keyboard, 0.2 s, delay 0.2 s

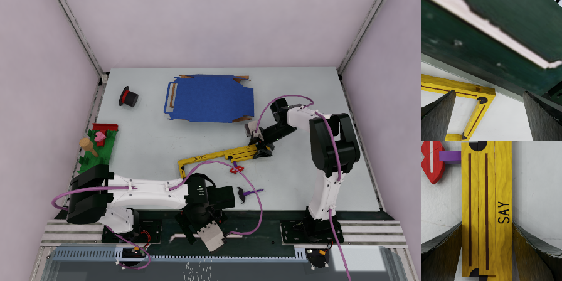R 142 920 472, -76 62 -17, -21 2 98, 55. L -67 877 200, 3 98 -19, -84 -7 -54, 81. Camera 941, -2 87 49, 100 3 0

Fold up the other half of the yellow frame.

R> x41 L> a1 f10 s1
